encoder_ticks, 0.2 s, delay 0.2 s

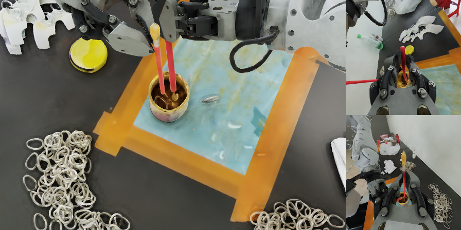R joints 20 -37 -53 -106 -20 -21 -38, 389 -57 274, 23 97 -7, 97 -24 -9, 5. L joints 27 -53 13 -110 75 7 -5, 295 -95 161, 24 -90 -37, -84 0 -55, 12. Camera 538 39 643, -24 -10 -96, -51 86 4
2272,1631,1449,847,1824,1808,1612,5,2352,1447,2200,791,2901,2126,1986,12

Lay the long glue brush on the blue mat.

2272,1631,1449,847,1824,1808,1612,0,2329,1501,2133,878,2777,1923,2223,0
